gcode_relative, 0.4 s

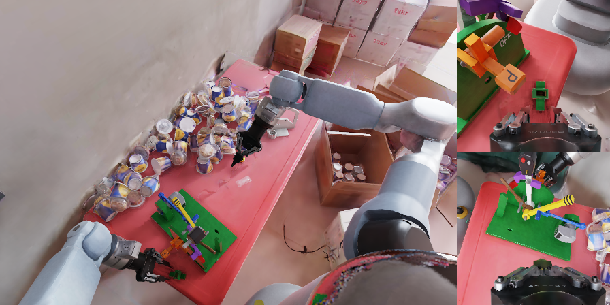R 411 -340 200, 21 61 -76, 94 8 32, 0. L 412 13 16, -46 -24 -86, -45 89 -1, 32. Camera 149 61 906, 34 -50 -80, -82 -57 0

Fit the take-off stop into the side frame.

T2 G91 G1 X-1.7 Y-1.7 Z-2.2 A0.2 B0.1 C-0.1 S0.0
